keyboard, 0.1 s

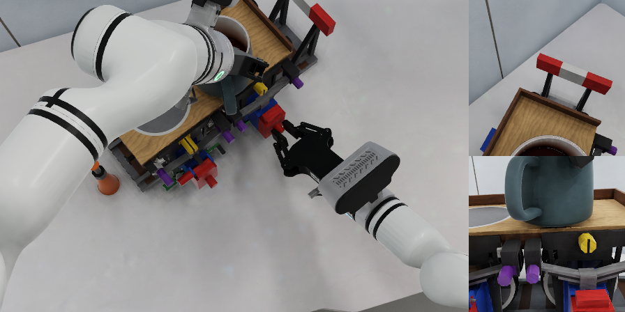R 73 853 303, -57 43 70, 78 0 63, 16. L 13 705 348, 29 87 40, 88 -7 -47, 27. Camera 922, 0 96 30, 100 0 0

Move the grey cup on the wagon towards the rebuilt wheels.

R> x1 L> x1
